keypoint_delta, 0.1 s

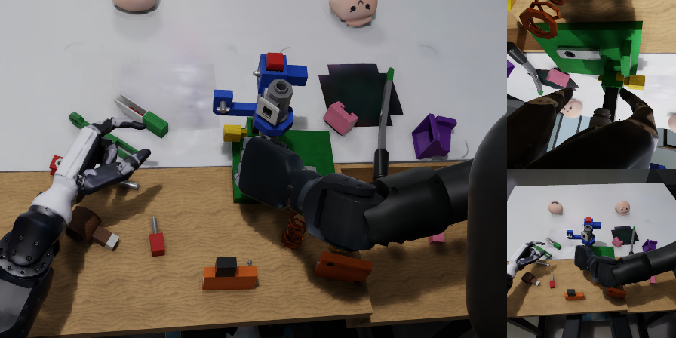R 124 735 468, 26 71 66, -97 20 16, 50, tips -3 89 170, -5 156 186, -16 93 120, -33 96 122, -55 97 120. L -67 691 481, 96 2 27, -27 -15 95, 33, tips 0 109 159, 0 165 168, 8 104 106, 27 105 107, 46 109 110. Camera 849, 11 83 54, 99 -13 0

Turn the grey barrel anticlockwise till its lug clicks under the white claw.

R487506492509484511498478524t500501500i500499500 L497497502500500503502500494t500500500i500500500
